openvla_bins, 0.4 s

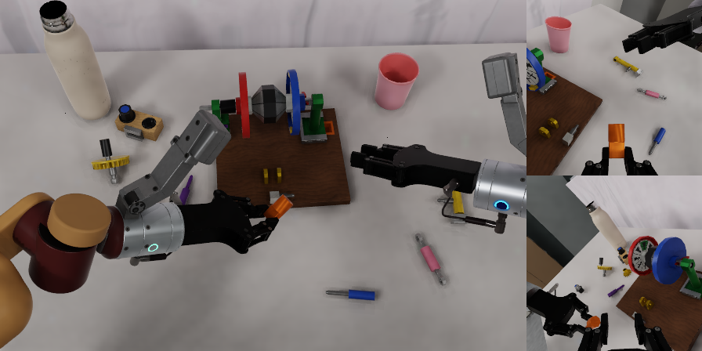R 126 -24 711, -87 -20 45, 49 -30 82, 30. L 4 55 738, 77 -2 64, 51 63 -59, 18. Camera 774, 0 -51 -86

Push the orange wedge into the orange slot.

110 124 134 126 99 129 110 137 99 132 137 155 122 0
